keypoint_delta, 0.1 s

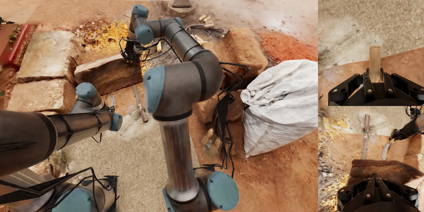R -165 638 632, -32 94 -15, -86 -35 -38, 1. L -295 797 325, -1 100 1, -94 0 -33, 38. Camera 831, 4 89 46, 100 -5 0

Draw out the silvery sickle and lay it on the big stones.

R500500500496498498504502502 L503501495535500511465499486
